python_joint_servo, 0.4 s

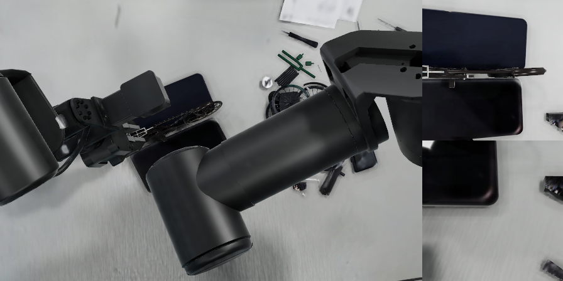R joints -62 0 110 -101 116 -79 25, 231 61 19, 24 8 -97, -92 -30 -26, 0. L joints -38 57 -68 -126 35 65 -18, 306 145 74, 7 -32 -95, -95 -30 3, 16. Camera 162 37 878, 15 -2 -99, -11 -99 0
right.servo_j([-1.079, 0.000, 1.913, -1.755, 2.028, -1.381, 0.432])
right.gripper.move(0.000)
left.servo_j([-0.663, 0.987, -1.187, -2.192, 0.608, 1.140, -0.320])
left.gripper.move(0.016)

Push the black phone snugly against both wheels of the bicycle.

right.servo_j([-1.080, 0.000, 1.906, -1.747, 2.080, -1.382, 0.378])
left.servo_j([-0.660, 0.990, -1.188, -2.193, 0.606, 1.137, -0.320])
left.gripper.move(0.013)
